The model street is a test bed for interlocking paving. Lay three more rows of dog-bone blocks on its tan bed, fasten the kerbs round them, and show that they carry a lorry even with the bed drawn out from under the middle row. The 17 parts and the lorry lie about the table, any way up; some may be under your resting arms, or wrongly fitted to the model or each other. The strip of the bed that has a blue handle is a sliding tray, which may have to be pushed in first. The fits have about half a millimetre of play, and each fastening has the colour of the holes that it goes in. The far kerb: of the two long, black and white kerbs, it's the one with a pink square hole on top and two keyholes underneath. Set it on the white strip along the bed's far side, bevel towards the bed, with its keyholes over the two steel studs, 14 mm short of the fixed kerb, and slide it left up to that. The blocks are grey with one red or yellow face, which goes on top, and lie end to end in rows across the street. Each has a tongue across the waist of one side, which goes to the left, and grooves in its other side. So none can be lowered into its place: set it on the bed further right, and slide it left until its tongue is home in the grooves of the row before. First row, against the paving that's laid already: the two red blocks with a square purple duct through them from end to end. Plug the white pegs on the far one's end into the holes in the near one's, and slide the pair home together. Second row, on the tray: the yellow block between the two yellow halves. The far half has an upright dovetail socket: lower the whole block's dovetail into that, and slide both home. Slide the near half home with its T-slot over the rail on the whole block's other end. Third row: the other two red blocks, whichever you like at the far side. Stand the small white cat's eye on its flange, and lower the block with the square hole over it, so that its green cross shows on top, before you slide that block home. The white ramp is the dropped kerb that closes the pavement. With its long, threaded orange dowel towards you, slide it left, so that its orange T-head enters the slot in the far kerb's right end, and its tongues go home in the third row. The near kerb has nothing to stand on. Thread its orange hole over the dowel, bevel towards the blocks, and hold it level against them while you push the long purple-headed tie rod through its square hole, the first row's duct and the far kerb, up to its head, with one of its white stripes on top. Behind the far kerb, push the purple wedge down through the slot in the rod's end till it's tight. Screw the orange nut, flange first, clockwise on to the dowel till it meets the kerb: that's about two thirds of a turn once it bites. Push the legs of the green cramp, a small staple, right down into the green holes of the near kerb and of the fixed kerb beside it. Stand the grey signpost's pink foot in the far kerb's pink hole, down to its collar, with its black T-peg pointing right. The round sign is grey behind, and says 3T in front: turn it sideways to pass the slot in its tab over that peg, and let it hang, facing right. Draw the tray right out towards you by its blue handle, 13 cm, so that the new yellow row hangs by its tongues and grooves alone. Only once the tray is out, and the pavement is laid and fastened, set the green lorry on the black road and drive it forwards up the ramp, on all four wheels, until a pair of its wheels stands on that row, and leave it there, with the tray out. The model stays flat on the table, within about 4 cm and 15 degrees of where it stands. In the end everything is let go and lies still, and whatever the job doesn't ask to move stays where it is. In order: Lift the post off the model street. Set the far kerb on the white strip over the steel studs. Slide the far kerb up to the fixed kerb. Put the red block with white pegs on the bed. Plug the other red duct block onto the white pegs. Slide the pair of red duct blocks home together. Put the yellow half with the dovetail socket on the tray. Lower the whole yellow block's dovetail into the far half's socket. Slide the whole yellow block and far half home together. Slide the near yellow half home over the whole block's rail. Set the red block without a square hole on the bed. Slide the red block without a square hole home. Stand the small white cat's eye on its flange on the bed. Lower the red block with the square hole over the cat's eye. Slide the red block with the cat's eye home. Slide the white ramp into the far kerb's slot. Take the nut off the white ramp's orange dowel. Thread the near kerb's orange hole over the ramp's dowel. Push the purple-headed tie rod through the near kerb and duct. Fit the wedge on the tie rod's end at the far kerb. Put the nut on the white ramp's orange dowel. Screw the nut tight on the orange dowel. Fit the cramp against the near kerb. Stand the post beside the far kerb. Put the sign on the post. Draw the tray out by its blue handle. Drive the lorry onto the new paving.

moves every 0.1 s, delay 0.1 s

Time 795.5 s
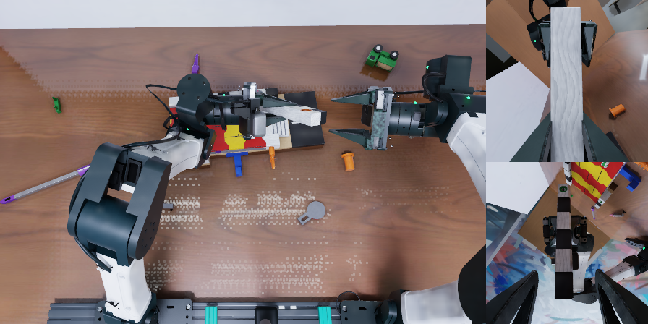C569 R537638324405523520499564423055 L523644329600497496499564423022

L502502500
L502501500
L502501500
L502501500
L502502500
L502501500
L502501500
L502501500
R491501501 L502500500
R482502502 L502500501
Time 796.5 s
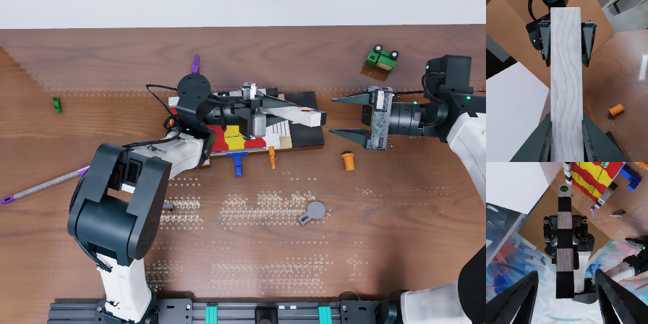C569 R537638325405522521499566425055 L523644329600498496499563423022

R482505496494500501500 L502500501
R481508490489501501500 L502500500
R484506492492502500500 L502500500
R485505491493502499500 L502500501
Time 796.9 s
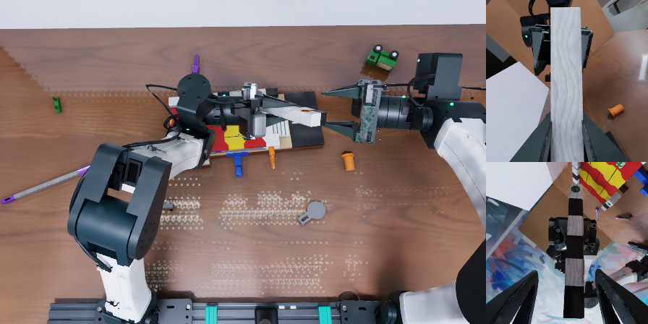C569 R532638328404520521498569428055 L523644329600498496499563423022

R487506491492502499500 L502500501
R489507493494502498500 L502500501
R489507493495502498500 L502500501
R492507493496502498500 L502500500
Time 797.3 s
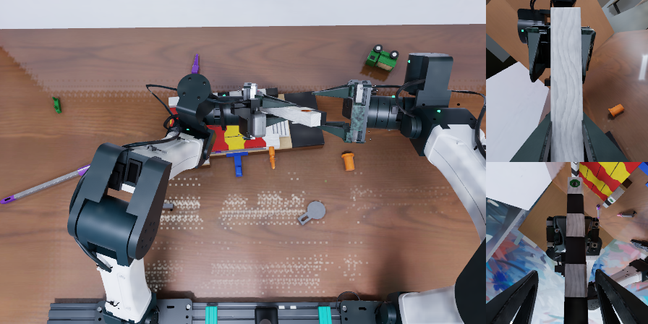C569 R528638328404519520498567426055 L523644329600498496499563423022

R492507493496502498500 L502500501
R492506494497502497500
R490506494497502497500
R493506494498502498500
